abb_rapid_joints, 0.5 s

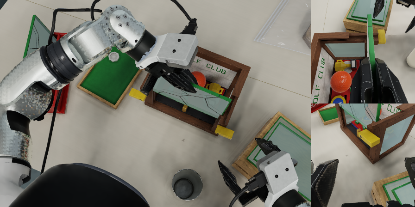R joints -13 -46 -10 -26 31 41 51, 278 -123 112, 49 76 -42, 84 -54 0, 83. L joints -83 48 -44 16 -39 34 -67, 333 12 177, 3 -83 -56, -100 -4 1, 6. Camera 99 -34 681, 32 17 -93, 46 -89 0
T_ROB_R: MoveAbsJ [-12.8,-46.2,-9.7,-25.7,31.4,41.0,50.8], vmax, fine, tool0;
T_ROB_R: g_MoveTo 83.4;
T_ROB_L: MoveAbsJ [-83.0,47.9,-44.0,16.2,-38.9,34.4,-67.2], vmax, fine, tool0;
T_ROB_L: g_MoveTo 5.8;

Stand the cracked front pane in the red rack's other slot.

T_ROB_L: MoveAbsJ [-91.7,50.7,-42.3,17.8,-41.2,42.7,-70.5], vmax, fine, tool0;
T_ROB_L: g_MoveTo 0.0;
